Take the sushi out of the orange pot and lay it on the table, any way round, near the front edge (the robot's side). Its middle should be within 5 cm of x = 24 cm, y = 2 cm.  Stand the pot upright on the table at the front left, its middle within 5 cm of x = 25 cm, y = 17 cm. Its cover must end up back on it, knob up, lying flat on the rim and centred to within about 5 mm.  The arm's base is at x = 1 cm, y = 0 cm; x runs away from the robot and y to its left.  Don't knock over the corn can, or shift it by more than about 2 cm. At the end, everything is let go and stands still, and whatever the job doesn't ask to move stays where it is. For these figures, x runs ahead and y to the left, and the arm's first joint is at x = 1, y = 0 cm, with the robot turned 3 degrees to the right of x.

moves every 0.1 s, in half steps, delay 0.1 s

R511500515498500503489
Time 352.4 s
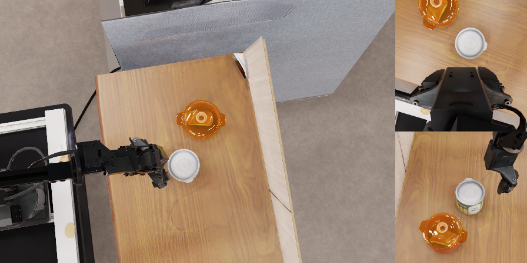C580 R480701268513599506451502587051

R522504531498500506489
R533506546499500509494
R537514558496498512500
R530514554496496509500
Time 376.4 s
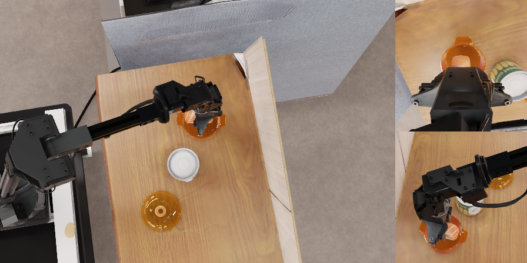C580 R501715295499600500502500600029

hold
R490492490500496500490
R480486480500490500490
R464482467501492498490
R453486456501494498490
R456486461501494496490
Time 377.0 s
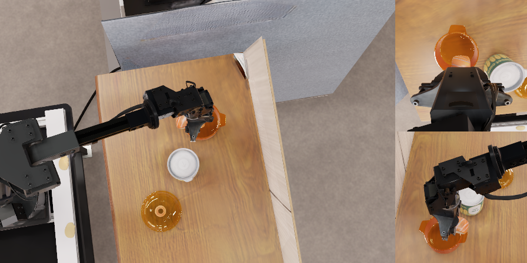C580 R495712291498600500496500600029

R456488461501494496490
R453496456502494497490
R454498457502496497490
R454498457501496496490
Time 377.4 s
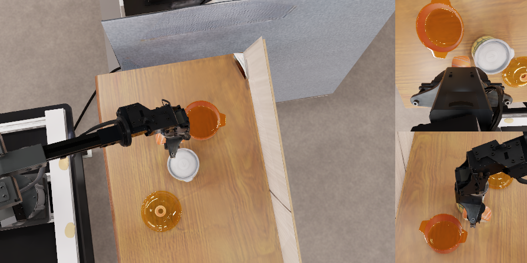C580 R485711282498600499490500600029

R450500457502494497490
R453500459502494497490
R456508459501496496490
R453516459501496496490
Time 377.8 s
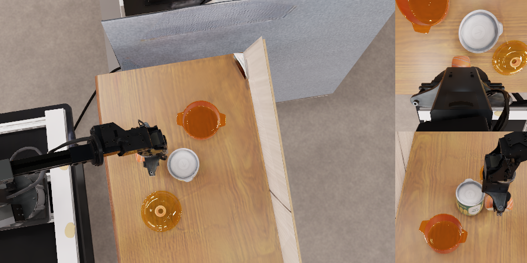C580 R475711274499600500485500599029

R456518461501496498490
R468532470501494498490
R477542477
R480542483500498500490
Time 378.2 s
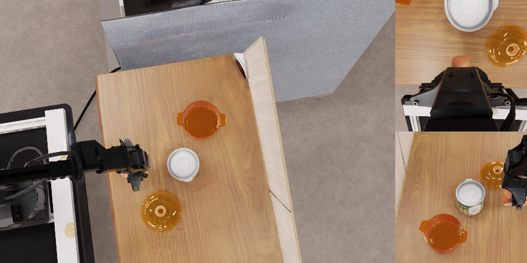C580 R467716267500600500480500598029

R483536486500496500490
R491522491
R494520498
R498524503
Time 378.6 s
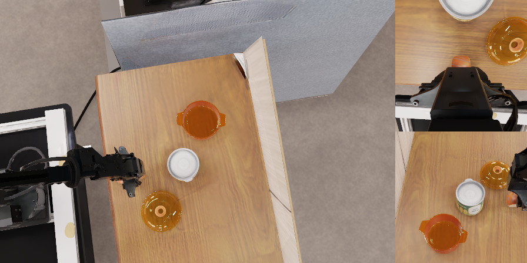C580 R465721265501600500478500597029

R495526504
R494524505499498502490
R495520507
R494522505
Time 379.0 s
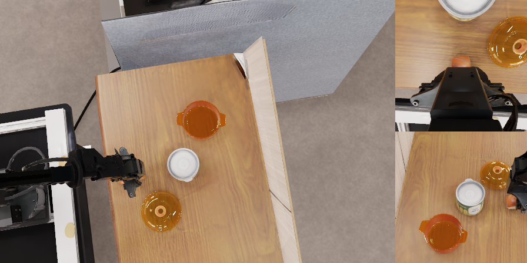C580 R465724265501600500477500597029

R494522505
R495516504
R496512502500498500515
R498510503500498500515
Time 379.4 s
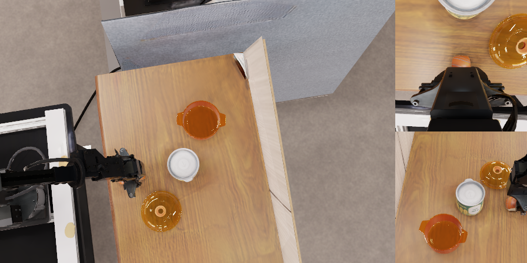C580 R464726265501600500478500598030

R498510503500498500512
R496508502
R498508503
R498506503
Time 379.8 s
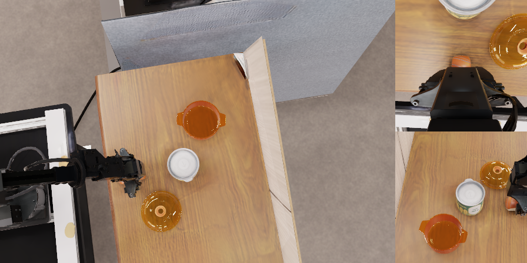C580 R464727265501600500478500597042

hold
hold
hold
hold
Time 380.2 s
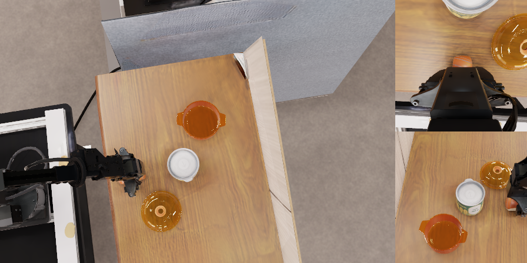C580 R464727265501600500477500597042

R502474497
R507448490
R521440505
R543436523
R556458532
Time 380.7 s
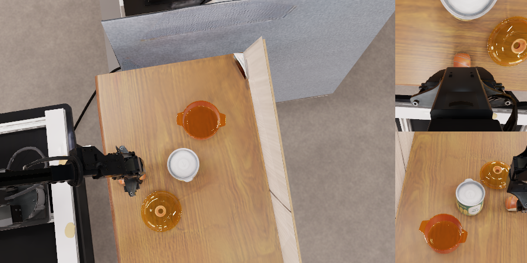C580 R466720266499600499477500597042

R563478535
R562488534
R559496535499500504479
R560500536499502504479
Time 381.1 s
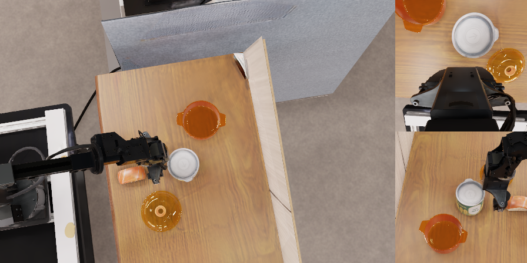C580 R479714272503600500477501597038

R560502533499500504489
R560504533
R560504533
R551504529
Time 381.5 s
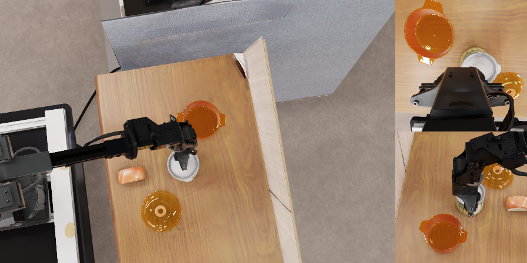C580 R492714278503600500477501597022

R534504522
R527508517
R524510515
R516514512
